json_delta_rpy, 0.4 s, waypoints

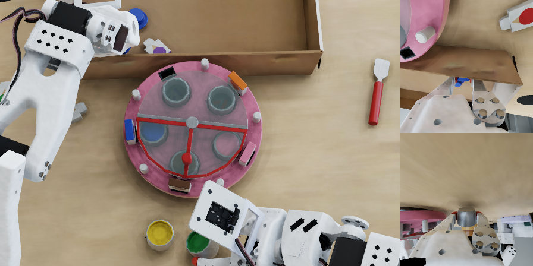R 67 -25 19, 31 72 -63, -92 40 0, 27. L 301 71 36, 42 -17 -89, 4 99 -17, 18. Camera -120 -2 700, 42 -3 -91, -4 -100 1

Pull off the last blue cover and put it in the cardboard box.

{"right": {"position": {"x": 3.9, "y": -7.7, "z": 9.3}, "rotation": {"roll": -0.8, "pitch": 0.2, "yaw": -1.2}, "grip": 0.36}, "left": {"position": {"x": 0.7, "y": 2.5, "z": 14.4}, "rotation": {"roll": 0.0, "pitch": -0.1, "yaw": 0.0}, "grip": 0.27}}
